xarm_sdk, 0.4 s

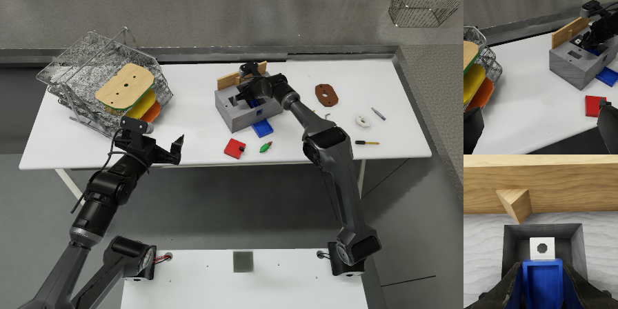R 566 -43 89, 56 28 -78, 43 -90 -1, 30. L 252 207 291, 84 -27 -46, -32 -95 -3, 100. Camera -141 47 895, 49 -2 -87, -3 -100 1
right.set_servo_cartesian([566.2, -43.2, 89.0, -179.2, -38.4, 25.1])
right.set_gripper_position(252)
left.set_servo_cartesian([251.6, 207.1, 291.2, -176.4, -62.4, -21.7])
left.set_gripper_position(850)

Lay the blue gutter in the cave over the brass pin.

right.set_servo_cartesian([554.5, -50.2, 87.2, -179.2, -35.5, 25.0])
right.set_gripper_position(160)
left.set_servo_cartesian([251.6, 207.1, 291.1, -176.4, -62.4, -21.8])
